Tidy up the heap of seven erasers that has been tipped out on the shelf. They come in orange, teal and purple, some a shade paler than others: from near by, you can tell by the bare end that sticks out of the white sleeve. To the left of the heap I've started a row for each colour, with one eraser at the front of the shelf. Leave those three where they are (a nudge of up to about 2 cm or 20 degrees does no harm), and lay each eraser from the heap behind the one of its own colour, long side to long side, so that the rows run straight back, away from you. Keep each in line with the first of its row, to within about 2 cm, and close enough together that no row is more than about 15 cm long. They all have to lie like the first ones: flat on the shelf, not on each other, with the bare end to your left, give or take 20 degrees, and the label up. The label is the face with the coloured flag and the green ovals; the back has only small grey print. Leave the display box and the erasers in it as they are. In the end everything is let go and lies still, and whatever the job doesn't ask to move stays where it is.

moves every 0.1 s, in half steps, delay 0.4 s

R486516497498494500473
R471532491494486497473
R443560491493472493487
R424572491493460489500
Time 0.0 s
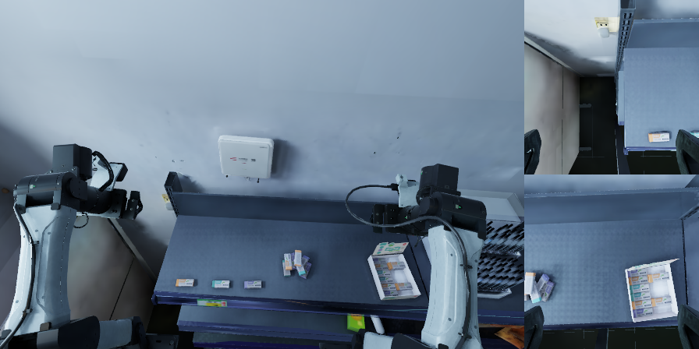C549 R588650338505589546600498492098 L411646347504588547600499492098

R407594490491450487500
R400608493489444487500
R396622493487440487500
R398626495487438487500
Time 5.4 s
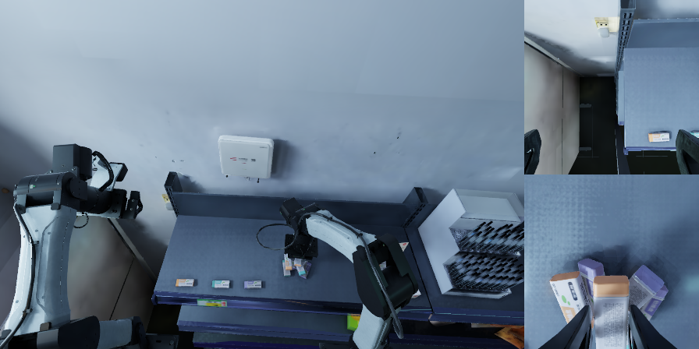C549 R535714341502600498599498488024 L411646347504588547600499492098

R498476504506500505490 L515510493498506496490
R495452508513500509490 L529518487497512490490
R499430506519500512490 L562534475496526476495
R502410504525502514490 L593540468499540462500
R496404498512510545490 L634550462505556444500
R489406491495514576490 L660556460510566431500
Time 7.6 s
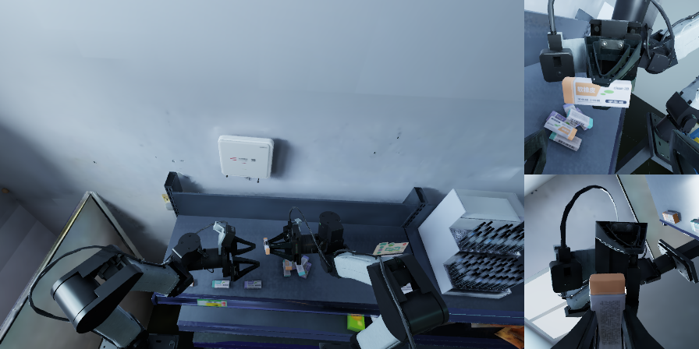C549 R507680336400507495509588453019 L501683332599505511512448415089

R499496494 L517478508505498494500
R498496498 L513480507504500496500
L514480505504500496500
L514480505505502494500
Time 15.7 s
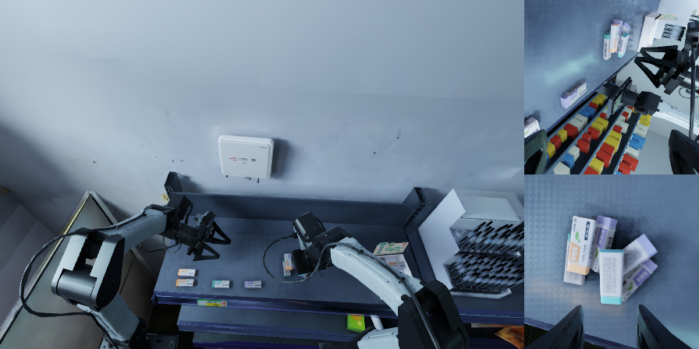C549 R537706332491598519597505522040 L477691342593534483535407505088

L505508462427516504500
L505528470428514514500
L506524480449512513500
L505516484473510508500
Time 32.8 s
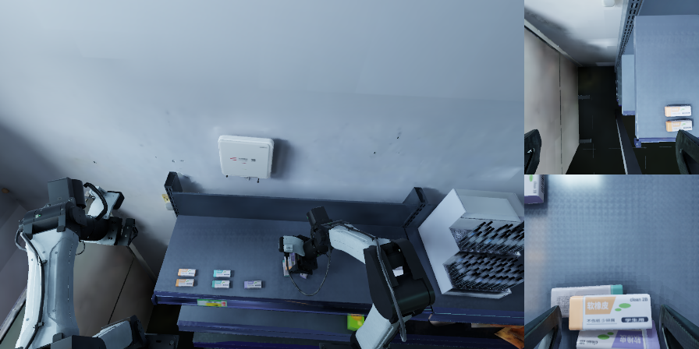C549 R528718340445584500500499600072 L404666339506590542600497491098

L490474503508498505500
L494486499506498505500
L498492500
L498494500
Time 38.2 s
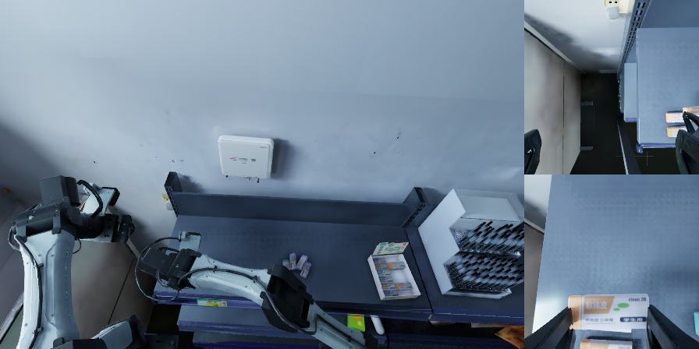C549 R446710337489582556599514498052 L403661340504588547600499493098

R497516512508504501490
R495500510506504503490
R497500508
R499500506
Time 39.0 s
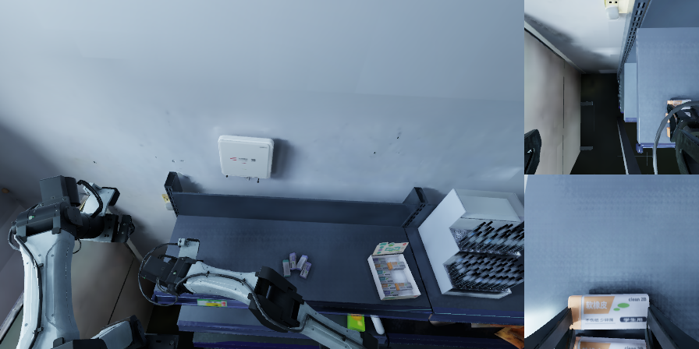C549 R443720340492580560599513497052 L403661340504588547600499493098

hold
R500502502502500500520
R500502502500500500520
R502502500500500500513
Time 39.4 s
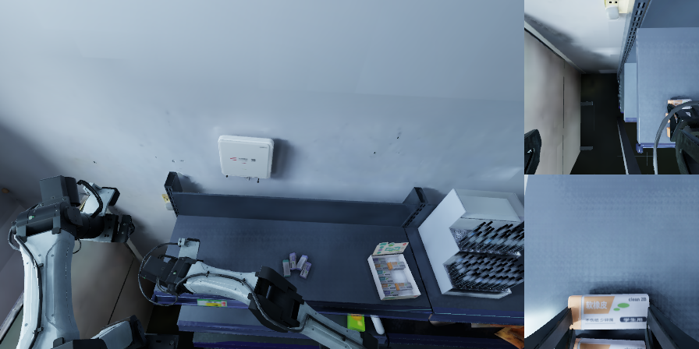C549 R444720340492579560599513496052 L403661340504588547600499493098

hold
hold
R502504498
R498474500501500506500
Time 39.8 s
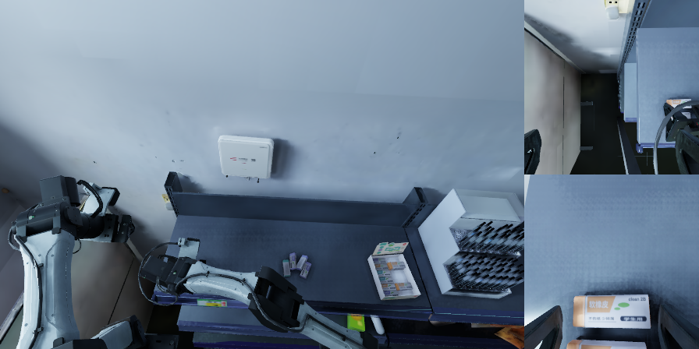C549 R443720340492579561599513496070 L403661340504588547600499493098

R494442501503498510500
R496420500505498512500
R498400500505498516500
R500380500504500518500
R502372500504500518500
R538396501498488500500
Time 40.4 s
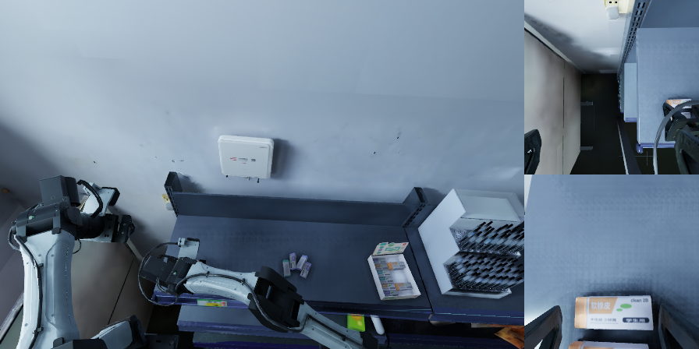C549 R443720341491578561599514496071 L403661340504588547600499493098

R568420504493476483500
R609438496487454467500
R637450498482440456500
R651456498480422454500
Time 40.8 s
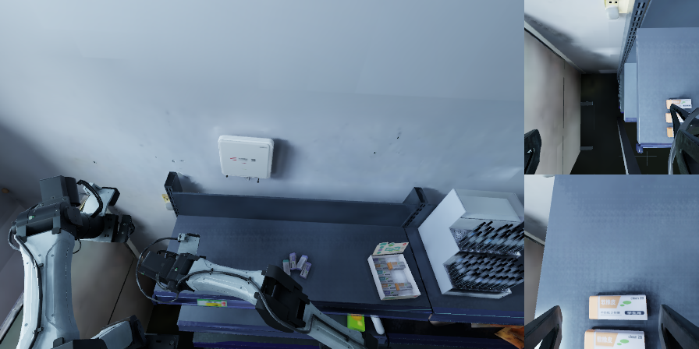C549 R444710340489577562598517496071 L403661340504588547600499493098

R649460491476410456500
R652470484474398455500
R648480479472392457500
R645490477469386461500
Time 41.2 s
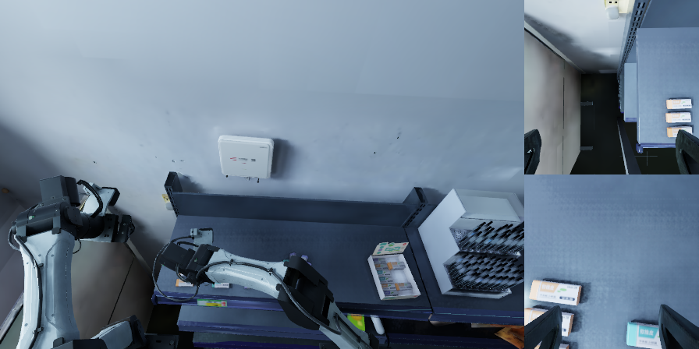C549 R463706339494583555599497514071 L403661340504588547600499493098

R643494475469382465500
R641502471468380471500
R635506470468378479500
R605506473471386487500
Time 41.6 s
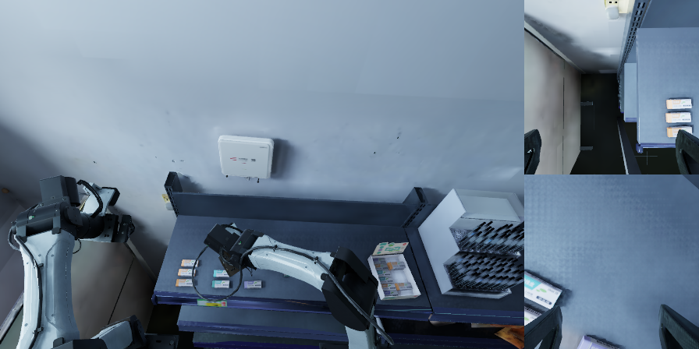C549 R491704339497592540581479555071 L403661340504588547600499493098

R576508479474396494500
R538504481484416501500
R519500486488438505500
R505492484493460509500
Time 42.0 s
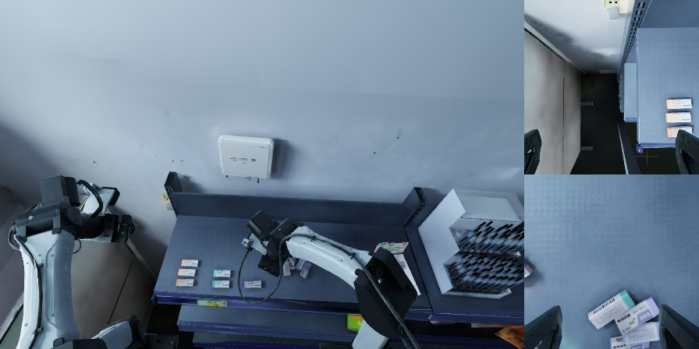C549 R518707338501598522539480590071 L403661340504588547600499493098

R499488486495476510500
R495488486495486510500
R493484487497492512500
R495484490497494512500
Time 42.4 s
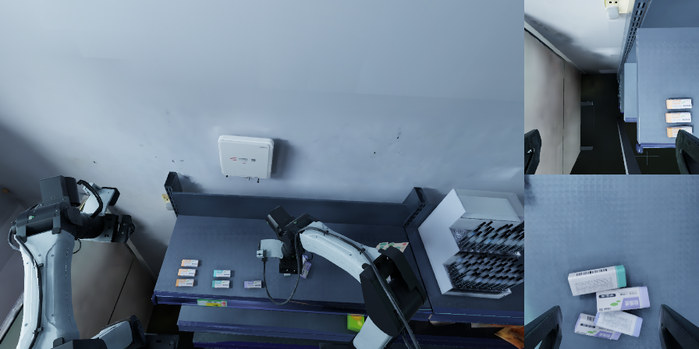C549 R526710337500599513506487599071 L403661340504588547600499493098

R495484490497496512500
R495486491497496510500
R497492492497498506500
R499498494
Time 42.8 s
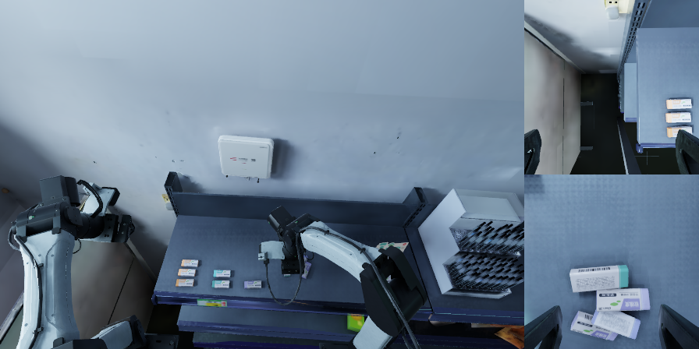C549 R527710337499599512497488599071 L403661340504588547600499493098

R500502496
hold
hold
hold
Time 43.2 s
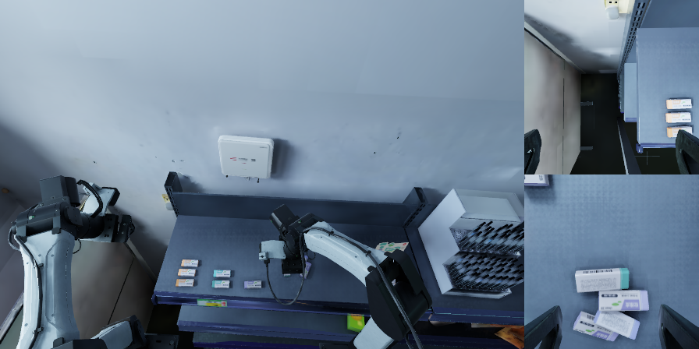C549 R526708336494599511496488599071 L403661340504588547600499493098

hold
R504520500494502495500
R506542497489502491500
R506560497485502487500
R507574493481504484500
R507570495483504484500
R504562498487504489500
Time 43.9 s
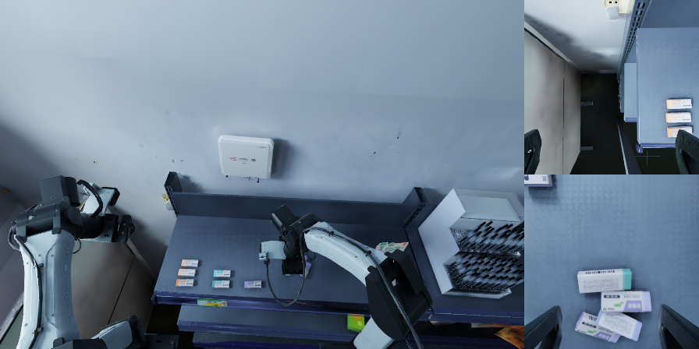C549 R526709336494599511496489599071 L403661340504588547600499493098

R500546504493502491500
R499534506497502494500
R499524506
R499520506
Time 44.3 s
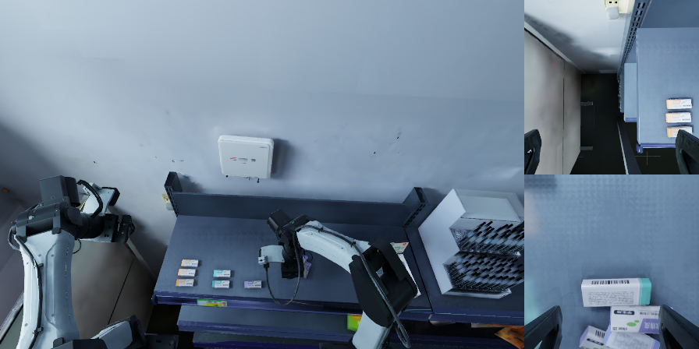C549 R527716334499600502496498600071 L403661340504588547600499493098

R499520506
R499520506
R500514504
R500504504
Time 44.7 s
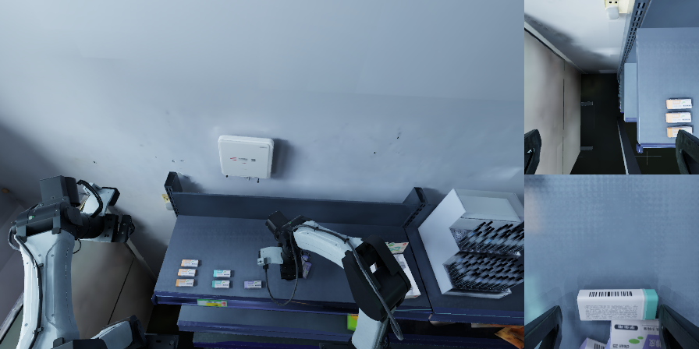C549 R527720334501600500496500600071 L403661340504588547600499493098

R497500506
R498500504
R498500504
R500500504
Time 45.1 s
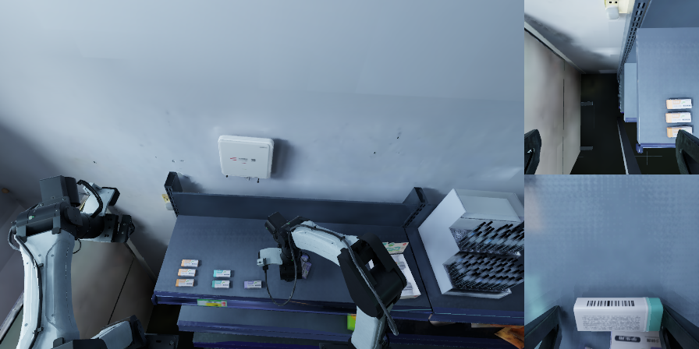C549 R527722334502600498496502600071 L403661340504588547600499493098

R500500504
hold
hold
hold
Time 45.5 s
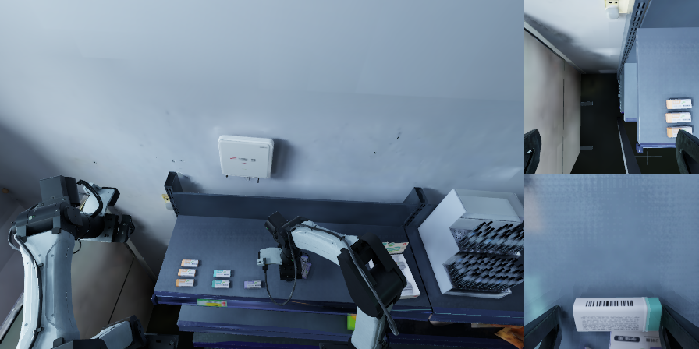C549 R527722334502600499497501600071 L403661340504588547600499493098

hold
hold
R498500500500500502470
R498500500500500502470
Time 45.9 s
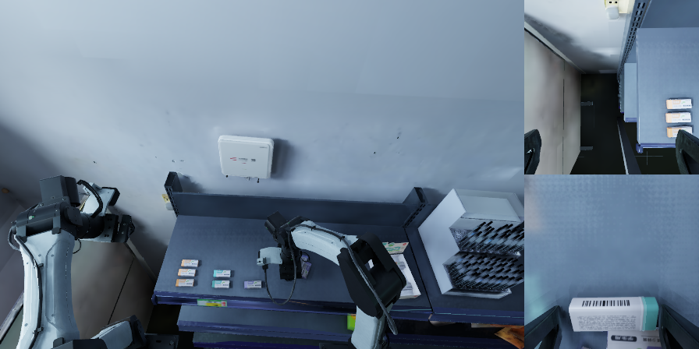C549 R527722335503600499497501600071 L403661340504588547600499493098

R500500498500500502486
R500500496498500502490
R498500496498500502490
R498500496500500502490
R494472501507500507490 L512506499496508496460
